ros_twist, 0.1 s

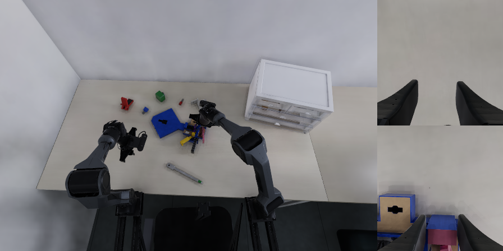R 410 -43 44, 24 2 -97, -25 -97 -8, 30. L 226 299 105, 1 -7 -100, -98 18 -2, 37. Camera -93 13 992, 46 2 -89, 3 -100 -1

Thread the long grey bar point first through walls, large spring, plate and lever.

right_twist: {linear: {x: -0.012, y: -0.012, z: 0.001}, angular: {x: 0.00, y: -0.01, z: -0.03}}
right_gripper: {position: 0.014}
left_twist: {linear: {x: 0.000, y: 0.000, z: 0.000}, angular: {x: 0.00, y: 0.00, z: 0.00}}
left_gripper: {position: 0.037}
